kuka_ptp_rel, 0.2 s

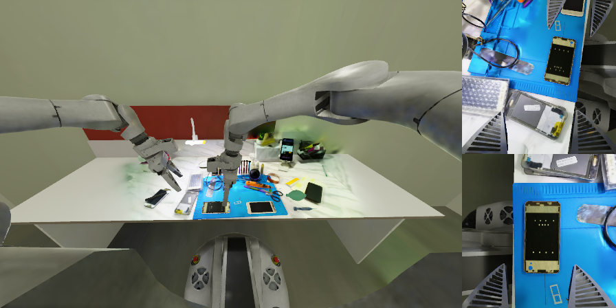R joints 19 -10 -114 -86 66 -55 37, 225 59 95, -1 13 -99, 100 3 -1, 87. L joints -31 77 123 -107 -38 34 -60, 245 274 167, 10 -37 -92, -97 -26 -1, 91. Base. Camera -236 25 592, 87 1 -49, 1 -100 0

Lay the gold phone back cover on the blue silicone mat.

R: PTP_REL {A1 2.00, A2 -8.00, A3 0.23, A4 -6.43, A5 0.32, A6 2.97, A7 -0.41}
R: GRIP(88.3)
L: GRIP(92.3)
